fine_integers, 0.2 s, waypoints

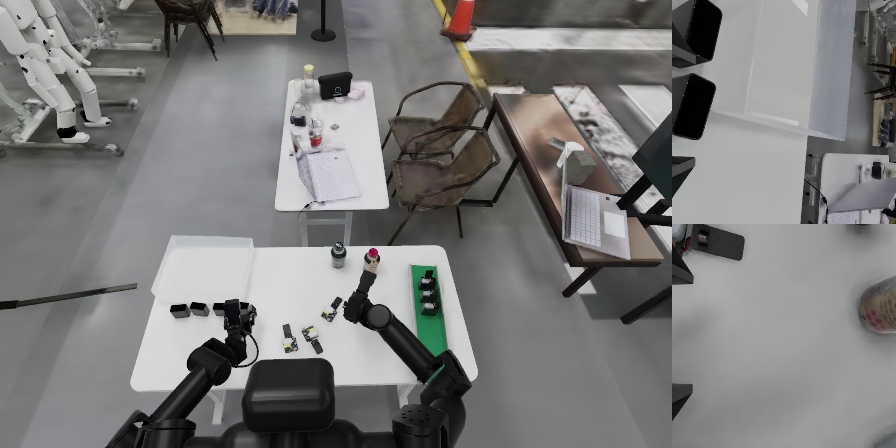R 503 -194 68, 32 -15 -94, -45 -89 -1, 72. L 515 235 78, 85 13 -52, 15 -99 0, 69. Camera -62 -56 1307, 62 -4 -78, -3 -100 3
50288,-19415,6826,29405,-7037,5421,7199,51492,23515,7799,-26645,-2081,-15030,6921

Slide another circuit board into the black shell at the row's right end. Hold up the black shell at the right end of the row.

51812,-16061,6447,29341,-7716,4955,7276,51495,23513,7804,-26651,-2082,-15020,7038
